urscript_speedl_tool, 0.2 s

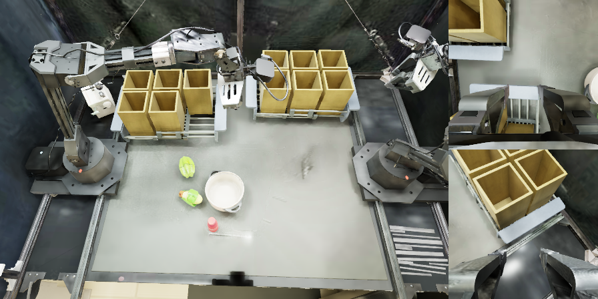R 476 615 575, -40 82 41, 58 -11 80, 40. L 15 622 517, 21 97 13, -1 14 -99, 39. Camera 831, -2 87 49, 100 3 0

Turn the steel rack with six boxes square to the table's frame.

speedl(in_tool([0.000, 0.000, 0.000, 0.00, 0.00, 0.00]), a=5) # right
rq_move(67) # right
speedl(in_tool([-0.005, 0.001, 0.000, 0.00, 0.00, 0.00]), a=5) # left
rq_move(67) # left
